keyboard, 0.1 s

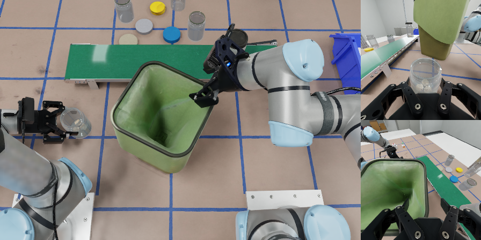R 66 653 373, -55 79 28, 45 0 89, 87. L -323 865 341, 88 45 17, 19 0 -98, 76. Camera 926, 2 93 38, 100 -3 0

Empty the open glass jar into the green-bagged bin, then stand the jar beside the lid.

R> x40 L> x41
